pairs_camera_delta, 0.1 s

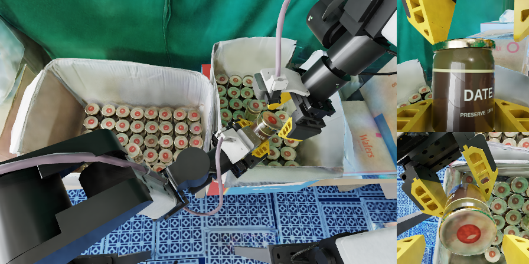R 162 -27 431, -39 55 74, -11 -83 55, 64. L 129 8 481, 83 -51 23, 56 77 -31, 47. Camera 888, 3 -46 -89

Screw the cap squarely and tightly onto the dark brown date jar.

R: position x=-2 y=-1 z=-2 rotation rx=-0.1 ry=-0.7 rz=+0.5 grip=-1 | L: position x=+0 y=+0 z=+0 grip=-45
